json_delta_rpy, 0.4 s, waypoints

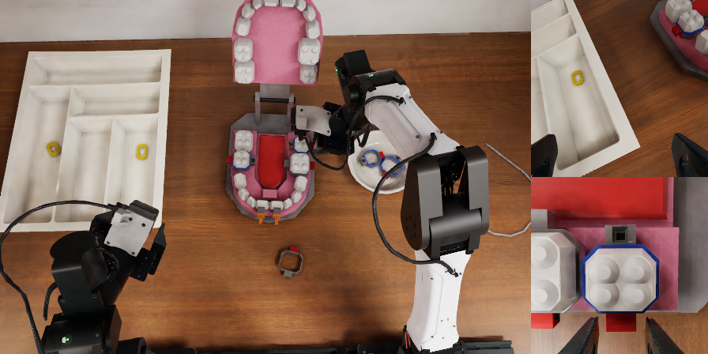R 434 -103 58, 3 37 -93, 100 -8 0, 29. L 242 233 172, 80 -17 -57, -36 -90 -24, 73. Camera 32 30 906, 36 -2 -93, -3 -100 1

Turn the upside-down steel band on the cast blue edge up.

{"right": {"position": {"x": 9.2, "y": -3.4, "z": 45.0}, "rotation": {"roll": 1.1, "pitch": -3.1, "yaw": -0.4}, "grip": 0.32}, "left": {"position": {"x": 0.0, "y": 0.8, "z": -0.3}, "rotation": {"roll": 0.0, "pitch": 0.2, "yaw": 0.3}, "grip": 0.79}}
